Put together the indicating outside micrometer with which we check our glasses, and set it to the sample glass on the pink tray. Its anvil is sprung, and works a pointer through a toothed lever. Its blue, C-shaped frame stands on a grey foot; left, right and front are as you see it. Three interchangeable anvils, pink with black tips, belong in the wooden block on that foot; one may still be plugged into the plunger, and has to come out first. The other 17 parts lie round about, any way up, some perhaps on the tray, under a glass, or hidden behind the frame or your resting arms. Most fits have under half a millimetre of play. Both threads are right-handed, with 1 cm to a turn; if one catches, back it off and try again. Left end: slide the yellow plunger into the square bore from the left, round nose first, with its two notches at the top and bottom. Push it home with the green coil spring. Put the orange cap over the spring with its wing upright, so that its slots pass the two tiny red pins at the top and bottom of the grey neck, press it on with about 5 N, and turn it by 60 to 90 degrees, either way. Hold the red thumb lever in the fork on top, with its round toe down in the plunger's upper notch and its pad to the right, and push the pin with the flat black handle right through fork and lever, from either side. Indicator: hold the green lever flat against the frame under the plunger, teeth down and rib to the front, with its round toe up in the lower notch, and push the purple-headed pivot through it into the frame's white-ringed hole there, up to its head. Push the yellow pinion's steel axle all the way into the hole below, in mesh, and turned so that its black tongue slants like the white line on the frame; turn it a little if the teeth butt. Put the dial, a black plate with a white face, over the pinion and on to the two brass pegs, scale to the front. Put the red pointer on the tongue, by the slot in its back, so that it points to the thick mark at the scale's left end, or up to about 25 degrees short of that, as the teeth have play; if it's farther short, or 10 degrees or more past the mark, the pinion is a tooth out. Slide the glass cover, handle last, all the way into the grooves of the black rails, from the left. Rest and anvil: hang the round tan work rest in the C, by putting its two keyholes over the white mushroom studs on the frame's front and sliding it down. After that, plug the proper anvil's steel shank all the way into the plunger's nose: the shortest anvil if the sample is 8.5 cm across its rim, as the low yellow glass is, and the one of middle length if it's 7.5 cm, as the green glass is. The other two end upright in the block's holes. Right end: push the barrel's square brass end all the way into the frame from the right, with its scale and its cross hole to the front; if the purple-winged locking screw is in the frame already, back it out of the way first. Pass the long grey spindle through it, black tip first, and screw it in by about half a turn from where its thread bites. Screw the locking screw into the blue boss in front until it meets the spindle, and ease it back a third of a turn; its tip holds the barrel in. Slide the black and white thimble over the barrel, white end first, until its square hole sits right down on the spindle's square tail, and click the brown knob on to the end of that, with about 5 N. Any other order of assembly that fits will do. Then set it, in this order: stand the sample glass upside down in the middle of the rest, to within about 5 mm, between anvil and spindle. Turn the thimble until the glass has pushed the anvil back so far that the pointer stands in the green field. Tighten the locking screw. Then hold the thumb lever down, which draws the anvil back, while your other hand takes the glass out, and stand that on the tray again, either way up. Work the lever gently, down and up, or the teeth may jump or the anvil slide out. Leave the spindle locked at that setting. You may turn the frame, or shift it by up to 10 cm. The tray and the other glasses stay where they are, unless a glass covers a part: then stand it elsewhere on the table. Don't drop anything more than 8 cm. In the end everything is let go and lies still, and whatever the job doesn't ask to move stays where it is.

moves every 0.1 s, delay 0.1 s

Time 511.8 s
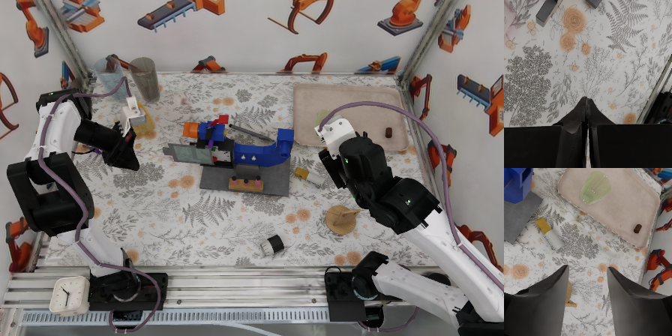C560 R563673355496552585586458530041 L433702366569572506545464418000

R520515481481509515500 L520507542520503470500
R518520487480507516500 L515508544521501470500
R514524493480505517500 L511510545520499470500
R497522495483497515500 L509505534516498476500
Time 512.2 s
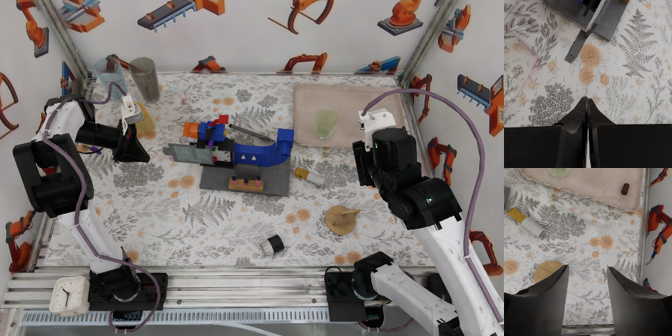C560 R583673353515561578596472503041 L436709379585551513532469411000

R492522500486494516500 L508499521510497482500
R493523507488492517500 L508492511507498487500
R500523510489495517500 L507492506503498489500
R498520510492493516500 L506494504501498490500
